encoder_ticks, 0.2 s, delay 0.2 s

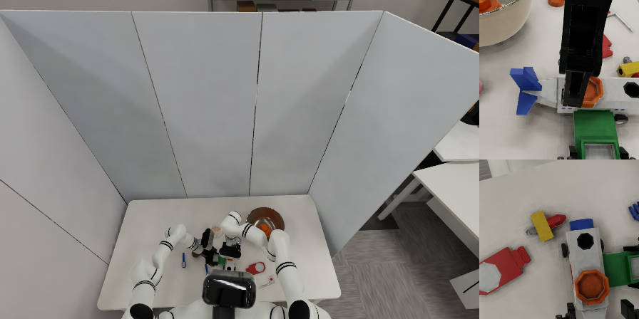R joints 78 113 -125 -44 -116 -82 65, 359 -25 88, 0 2 -100, 22 98 2, 59. L joints -47 -111 102 39 109 72 -90, 339 59 28, -10 -51 -85, -99 15 2, 50. Camera -84 -34 1295, 66 -4 -75, -4 -100 1
2938,3333,627,1550,733,1121,2788,59,1510,788,3205,2491,3289,2872,1028,50

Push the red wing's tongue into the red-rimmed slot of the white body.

2758,3234,673,1418,771,1100,2905,60,1452,782,3185,2389,3269,2860,1078,33
